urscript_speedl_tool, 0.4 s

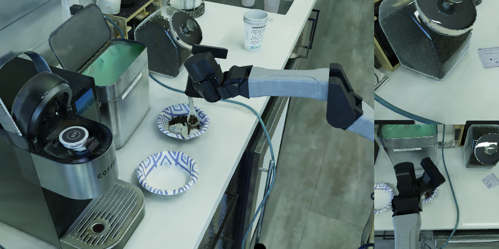R 8 700 1016, -26 29 92, 95 25 19, 7. Camera 790, 0 64 77, 100 0 0

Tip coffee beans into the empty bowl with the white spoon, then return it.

speedl(in_tool([0.005, -0.004, -0.003, 0.00, 0.00, 0.00]), a=5)
rq_move(254)
